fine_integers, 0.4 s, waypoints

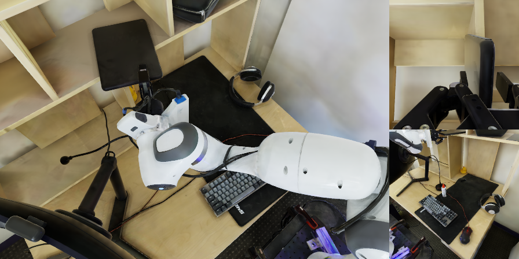R 797 124 493, 87 -49 0, 1 1 -100, 42. Camera 327 341 1101, 34 -30 -89, -65 -76 1
79748,12373,49304,-9043,15748,-15655,4177

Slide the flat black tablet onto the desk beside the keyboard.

79883,12534,49353,-9309,15694,-15655,4159
